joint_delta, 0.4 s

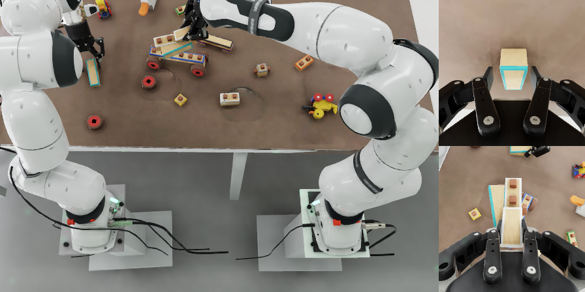R joints 5 6 36 -110 28 133 -81, 456 87 219, -1 53 -85, 96 25 14, 32. L joints -21 18 25 -112 -10 98 -2, 460 436 23, -50 -11 -86, 24 -97 -1, 56. Camera -275 -21 1153, 36 0 -93, 1 -100 0

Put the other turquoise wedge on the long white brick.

R500500500500500500500468 L501492497489501510500460
